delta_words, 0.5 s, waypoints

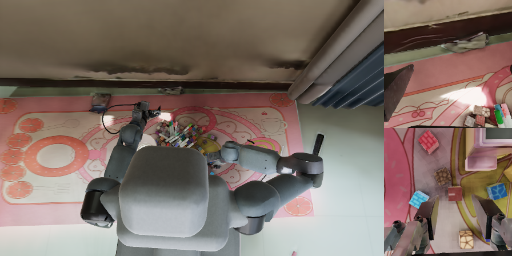R 110 1414 242, -26 97 -3, -14 -1 99, 40. L -222 1241 548, 18 60 78, 97 0 -23, 101. Camera 1469, 0 95 31, 100 0 0

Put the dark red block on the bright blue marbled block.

R left 1 down 35 away 1 cw 1 close 1
